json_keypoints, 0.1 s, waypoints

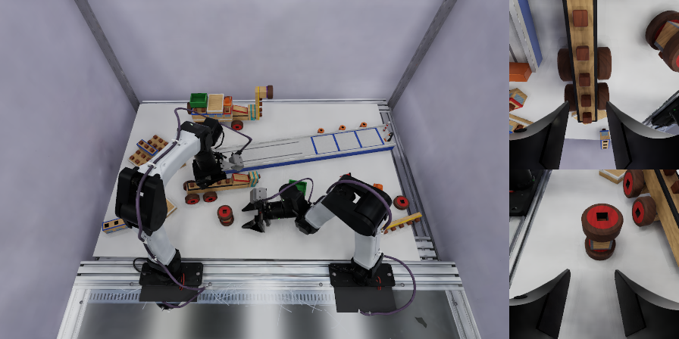R 179 70 48, -1 97 -23, 100 1 -1, 55. L 291 213 108, -2 -7 -100, -97 -24 3, 46. Camera -173 15 960, 51 2 -86, 1 -100 -2
{"right": {"points": [179.8, -47.1, 76.3, 141.0, 69.3, 48.7, 216.5, 69.9, 48.2]}, "left": {"points": [292.9, 221.3, 227.4, 258.8, 204.8, 108.8, 322.7, 220.7, 106.6]}}

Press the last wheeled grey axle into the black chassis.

{"right": {"points": [184.4, -41.3, 83.8, 149.4, 77.8, 62.5, 225.8, 76.0, 64.0]}, "left": {"points": [301.7, 218.5, 236.8, 277.3, 200.4, 116.1, 340.8, 217.7, 118.7]}}
